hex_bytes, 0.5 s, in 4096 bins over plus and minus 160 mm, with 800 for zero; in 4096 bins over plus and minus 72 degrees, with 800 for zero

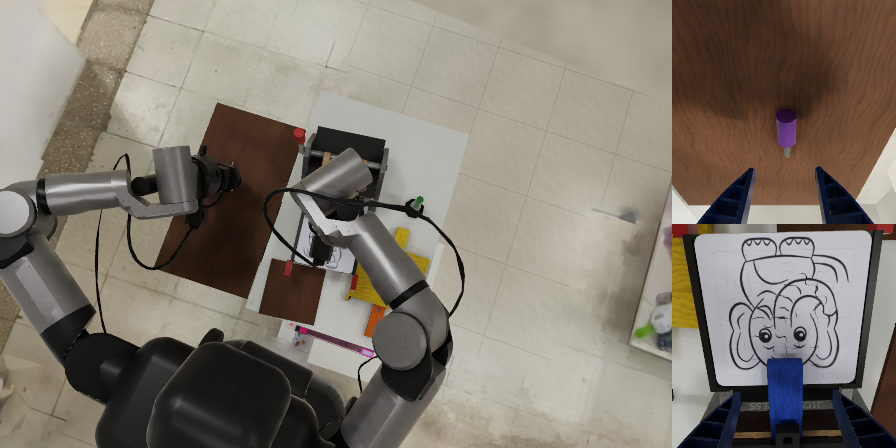R -12 1104 218, 0 100 0, -98 0 22, 60. L -262 1184 338, 9 94 33, -96 0 27, 40. Camera 1245, 0 98 18, 100 0 0

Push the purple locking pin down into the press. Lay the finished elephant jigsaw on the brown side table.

63E81DA428038067F36A38D68139F97FB80D8119CF
